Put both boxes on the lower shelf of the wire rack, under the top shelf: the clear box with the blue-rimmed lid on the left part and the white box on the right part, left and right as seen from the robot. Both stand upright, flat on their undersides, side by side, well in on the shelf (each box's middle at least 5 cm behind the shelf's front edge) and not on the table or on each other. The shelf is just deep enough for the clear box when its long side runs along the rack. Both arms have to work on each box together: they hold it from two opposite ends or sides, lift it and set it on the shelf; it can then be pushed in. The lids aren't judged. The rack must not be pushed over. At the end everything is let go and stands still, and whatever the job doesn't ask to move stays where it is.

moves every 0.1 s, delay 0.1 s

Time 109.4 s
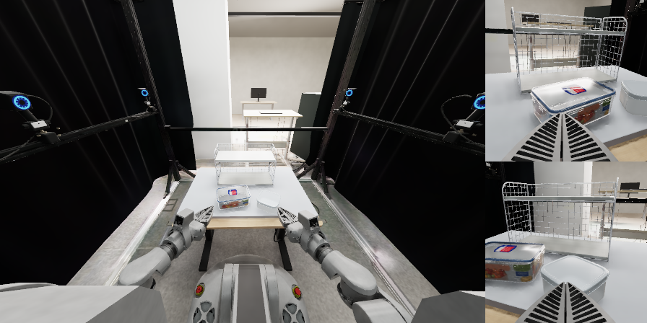C530 R543629366468526591594500533000e566593203 L464629366534525591594500465000e426589205 E500530

B508502500
hold
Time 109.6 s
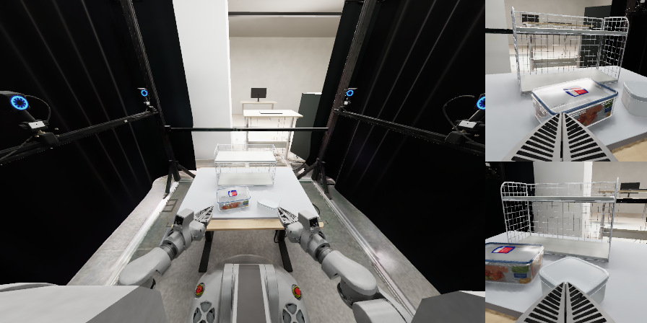C530 R543629365468526591594500533000e566593203 L464629366534525591594500465000e426589204 E500530

hold
hold
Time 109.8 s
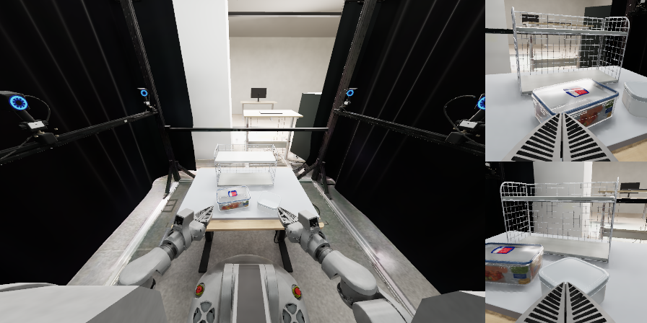C530 R544629365469526592595500532000e564593202 L465628366535525590593500464000e424589206 E500530

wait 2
R494503501501497493500 L500503502
R489507502503495486500 L500506503500499499500
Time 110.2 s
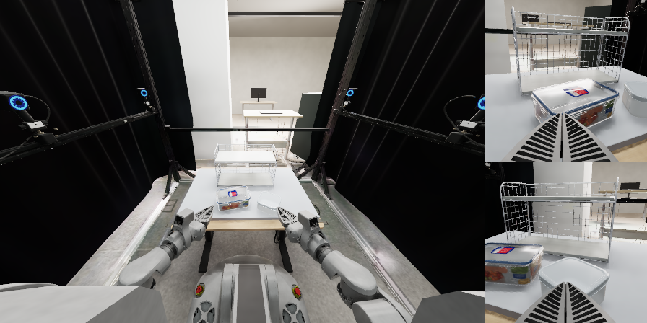C530 R543629365469527591594497533000e565593202 L465629366535526590593500464000e424589206 E500530

R480510506505492477500 L502510505500498498500
R476512508507490471500 L502513507500497497500
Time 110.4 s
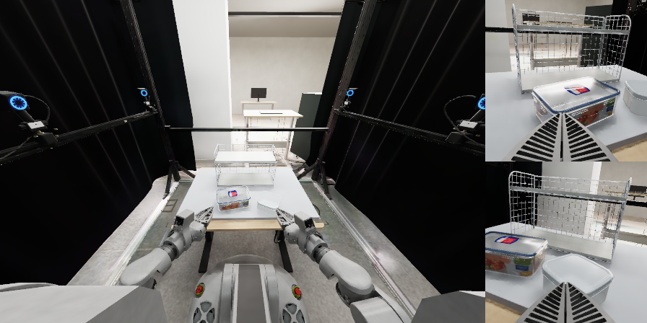C530 R539632365468529590591482538000e568594203 L465631367535525590594498465000e425590207 E500530

R475513510507489469500 L501514507500497497500
R477515511506489469500 L501514508500497498500
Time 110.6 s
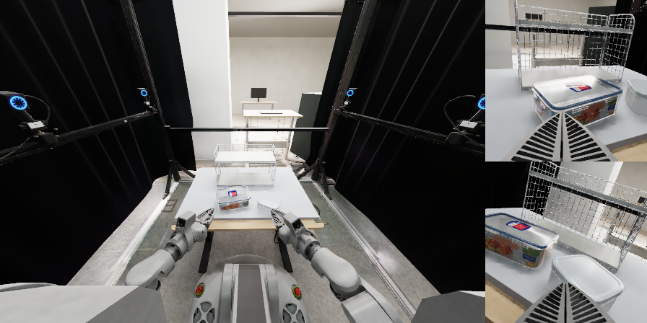C529 R534635366468532589581461544000e573595206 L465634368533525591594496467000e426591208 E500530

R479514515507489469500 L501514508500497498500
R480513517507490469500 L501514508500497497500
